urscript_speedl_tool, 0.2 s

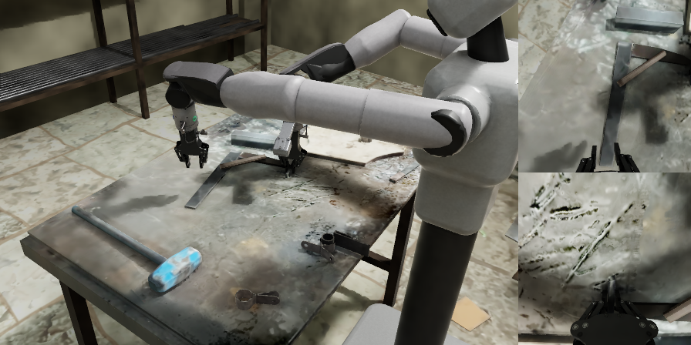R 95 782 1252, 0 100 0, -94 0 34, 11. L -177 695 1143, 4 97 25, 99 0 -16, 29. Camera 796, 0 54 84, 100 0 0

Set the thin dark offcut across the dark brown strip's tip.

speedl(in_tool([0.001, 0.006, 0.000, 0.00, 0.00, 0.00]), a=5) # right
rq_move(255) # right
speedl(in_tool([0.000, 0.000, 0.000, 0.00, 0.00, 0.00]), a=5) # left
rq_move(145) # left
